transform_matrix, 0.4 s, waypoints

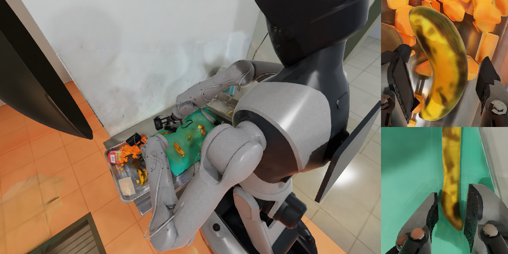R 470 176 24, 24 36 -90, 93 -34 11, 24. L 397 364 37, 49 9 -87, 19 -98 1, 53. Camera -110 461 859, 49 -39 -78, -62 -79 0
right matrix: 0.266 0.934 0.238 0.470 0.867 -0.340 0.365 0.176 0.422 0.110 -0.900 0.024; gripper: 0.024
left matrix: 0.851 0.191 0.490 0.397 0.170 -0.982 0.087 0.364 0.497 0.009 -0.868 0.037; gripper: 0.053

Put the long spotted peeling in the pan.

right matrix: 0.271 0.932 0.241 0.470 0.866 -0.345 0.362 0.174 0.421 0.110 -0.901 0.024; gripper: 0.008
left matrix: 0.851 0.190 0.489 0.397 0.169 -0.982 0.087 0.364 0.497 0.009 -0.868 0.037
